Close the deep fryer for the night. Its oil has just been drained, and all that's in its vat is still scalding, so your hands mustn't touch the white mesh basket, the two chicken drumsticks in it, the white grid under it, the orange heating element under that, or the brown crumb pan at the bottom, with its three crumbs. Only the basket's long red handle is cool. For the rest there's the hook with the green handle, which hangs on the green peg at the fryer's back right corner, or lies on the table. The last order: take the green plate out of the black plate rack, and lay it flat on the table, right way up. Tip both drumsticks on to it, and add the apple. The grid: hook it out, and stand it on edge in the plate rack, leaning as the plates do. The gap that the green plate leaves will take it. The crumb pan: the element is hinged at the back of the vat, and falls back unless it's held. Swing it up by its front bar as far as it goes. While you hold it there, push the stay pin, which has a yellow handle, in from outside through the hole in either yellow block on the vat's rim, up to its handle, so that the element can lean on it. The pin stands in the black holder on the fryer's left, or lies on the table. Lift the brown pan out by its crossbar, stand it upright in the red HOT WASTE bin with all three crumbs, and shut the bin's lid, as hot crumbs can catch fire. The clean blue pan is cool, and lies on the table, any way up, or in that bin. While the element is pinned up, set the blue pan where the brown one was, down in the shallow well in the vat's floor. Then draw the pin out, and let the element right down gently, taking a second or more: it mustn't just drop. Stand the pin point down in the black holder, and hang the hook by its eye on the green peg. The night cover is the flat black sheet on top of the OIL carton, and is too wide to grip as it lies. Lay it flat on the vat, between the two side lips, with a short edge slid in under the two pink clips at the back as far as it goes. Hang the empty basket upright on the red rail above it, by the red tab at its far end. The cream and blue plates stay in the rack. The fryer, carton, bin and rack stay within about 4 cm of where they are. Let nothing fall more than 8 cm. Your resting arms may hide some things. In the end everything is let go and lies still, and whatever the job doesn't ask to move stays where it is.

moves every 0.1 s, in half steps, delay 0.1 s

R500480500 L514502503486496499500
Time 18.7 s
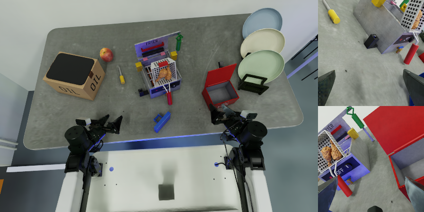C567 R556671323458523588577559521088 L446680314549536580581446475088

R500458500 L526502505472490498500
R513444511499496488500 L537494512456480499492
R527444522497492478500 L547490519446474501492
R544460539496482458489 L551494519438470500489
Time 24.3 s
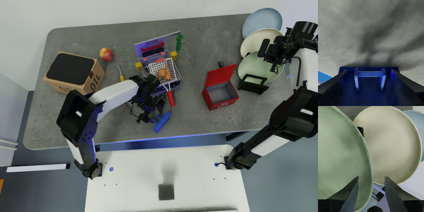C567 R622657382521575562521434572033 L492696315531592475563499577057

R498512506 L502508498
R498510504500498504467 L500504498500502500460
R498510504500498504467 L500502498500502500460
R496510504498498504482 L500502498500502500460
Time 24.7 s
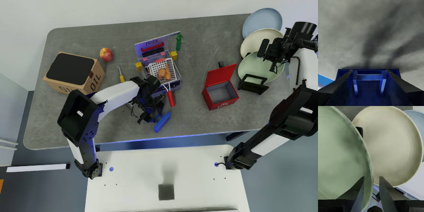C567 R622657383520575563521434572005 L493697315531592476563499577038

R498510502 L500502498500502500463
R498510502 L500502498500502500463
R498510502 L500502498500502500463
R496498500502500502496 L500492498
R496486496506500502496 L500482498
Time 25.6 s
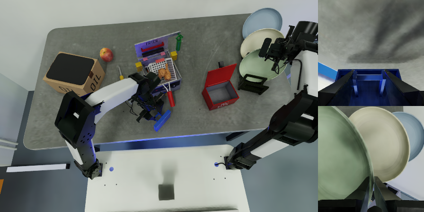C567 R621648381522569569519427566005 L493688315531592476563499577038

R498432496520500497496 L442458499517500523490
R498428498520500497496 L400488504530500540490
R500442502516500499496 L373506509537498550490
R500454504512500499496 L371508513539498550490
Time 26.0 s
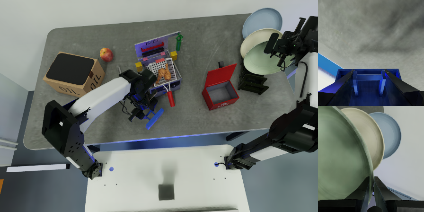C567 R621636380524560576516420558005 L478683315511599491563500578038

R500476504506500500496 L373506515541498550490
R500488502 L373504517543498551490
R500496502 L373502519543498551490
L373500519543500551490
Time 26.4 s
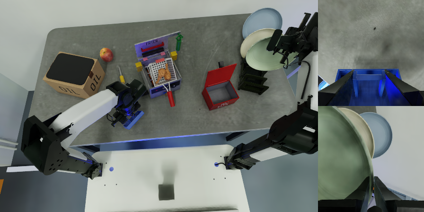C567 R621633380524559577516419557005 L453685316479597515562501579038

R500496502 L373500519543500551490
R500496502 L373498521545500551490
R500496502 L373494521545500553490
R500496502 L375492521545500553490
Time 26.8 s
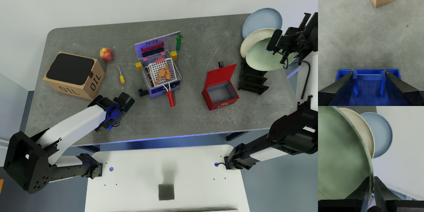C567 R621633380524559577516419557005 L432686317454582535561501579038

R500496502 L377490521545500553490
R500496502 L378486523547500551490
L407482523540502542490
L435478522530502532490
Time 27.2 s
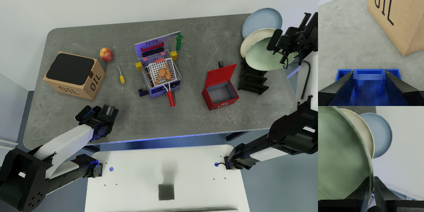C567 R621633380524559577516419556005 L406688319430549552561501580038

L469480516519502517490
L489482511512500509490
L496488504506500504490
L496490500
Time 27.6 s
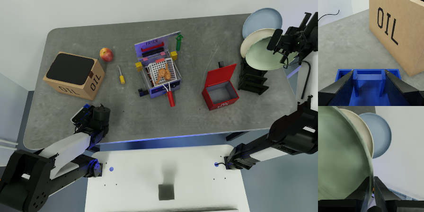C567 R621633380524558578516419556005 L402686321428541556562501579038

L498492500
L498492500
L498492500
L498494500
L498494500
L498492500
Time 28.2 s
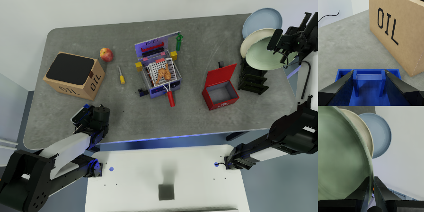C567 R621633380524558578516419556005 L402686321428541556562501579038

L498492500
L498492500
L498494500
L498494500
L498492500
L498492502
L498492500
L498492500
L498492500
L498494500
L498494500
L498492500
L498492500
L498492500
L498494500
L498494500
R490470501502500506496 L498500500506498500490
R480442501503502514496 L496506500508498500490
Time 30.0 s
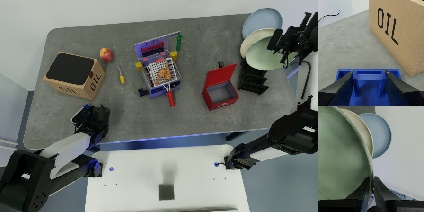C567 R621631380524558578517419556005 L402687321428541556562501579038

R456408495505502526496 L496514500508498498490
R436396490502504536496 L498518502510498499490
R402426470495506554496 L500518504510498499490
R376464453490510568496 L500516504510498499490
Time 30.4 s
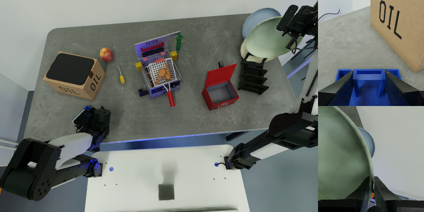C567 R610609380514556581534420549005 L402692320428540556562500579038

R361504442482512573496 L500508504510498499490
R359516438482514573496 L498504502508500498490
R361528436480518569496
R365538436478518565496
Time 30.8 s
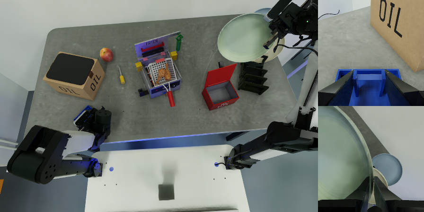C567 R582610369492565575568448552005 L402693321427538557561497579038

R371550437475520559496 L502502498500502498519
R376554435473522555496 L502502498500502498519
R379558437471524548496 L504486496500500498516
R385558439471524546496 L506468494
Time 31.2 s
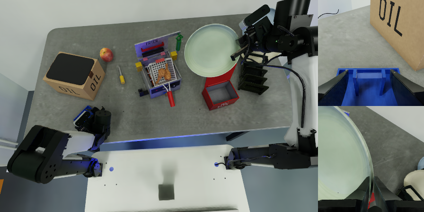C567 R557620356475572565585484550005 L402693321428539557561497579055

R389562440470524542496 L508442492
R389564438470526540496 L505422488
R391568438468526536496 L509412511490504503500
R395570440468528532496 L516412531480508503500
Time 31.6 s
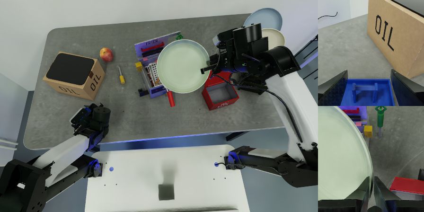C567 R534633343463577552591516539005 L404678322429539558562496578056

R399574442468528528496 L530426574466520500507
R399574442468528528496 L538444602456530499507
R401576442467530524496 L543456619454538497509
R401580442467530522496 L543460623454540497506
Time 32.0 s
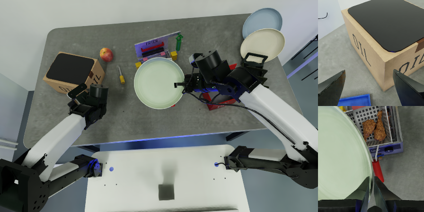C567 R515647331457580541590536522004 L410667337437552557571511569063

R405584442467530518496 L541466627456542497509
R407586445467530518496 L539474628458546496506
R407588447467532514496 L533488630460550494509
R407590449467532512496 L531500632462552492507
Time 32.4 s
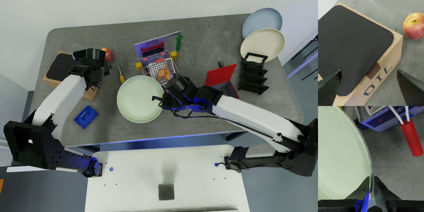C567 R493666317454584527587549494004 L417660367457571555589524539075

R415594449471530508496 L525522630466556492510
R421598451472528506496 L523538628471560490507
R448590469482520505496 L515564617477562489507
R473582486492514504496 L512582609481562485500
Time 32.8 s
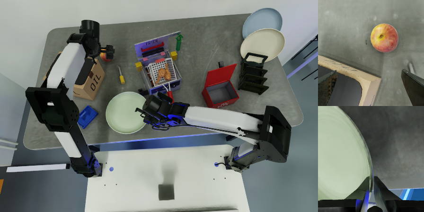C567 R478686307453587517582550471004 L420668392481584551598522501086

R490566499500508500496 L508576577487548487500
R498558504 L505560548492536492500
R502544506 L509524525500522496500
R504538506 L507504514502510498500
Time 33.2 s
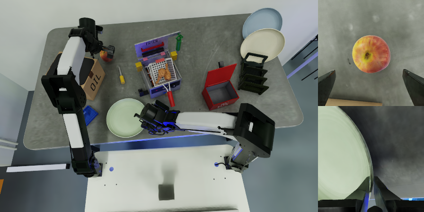C567 R477697306453587517580550467004 L420680402497589546596515477087

R504526506 L505496510
R506518506 L506498508
R508510506 L506500504
R508508506 L506500506
